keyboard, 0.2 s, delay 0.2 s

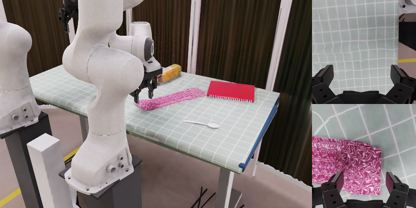R -53 583 1113, 2 100 2, -80 3 -61, 63. L -364 327 1299, -1 100 1, -60 0 -80, 85. Camera 623, 0 48 88, 100 0 0

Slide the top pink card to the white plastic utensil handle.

R> d1 f9 s1 q2
